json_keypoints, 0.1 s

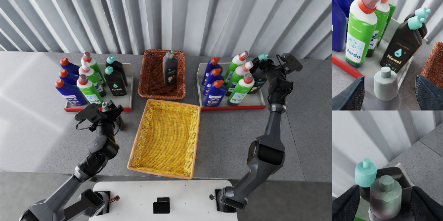R 548 -499 242, 84 -26 -47, -48 -75 -44, 55. L 335 223 258, 84 26 -48, 45 -84 32, 57. Camera -4 -8 926, 44 -1 -90, -2 -100 1
{"right": {"points": [446.7, -467.2, 298.0, 566.0, -470.6, 258.4, 529.5, -527.3, 225.0]}, "left": {"points": [234.9, 191.0, 315.7, 352.3, 190.6, 270.0, 317.9, 254.8, 245.5]}}

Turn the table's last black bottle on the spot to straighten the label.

{"right": {"points": [434.9, -461.2, 290.7, 551.2, -463.0, 242.6, 512.3, -519.4, 210.3]}, "left": {"points": [250.4, 194.0, 291.4, 368.1, 193.4, 246.8, 334.3, 256.6, 221.4]}}
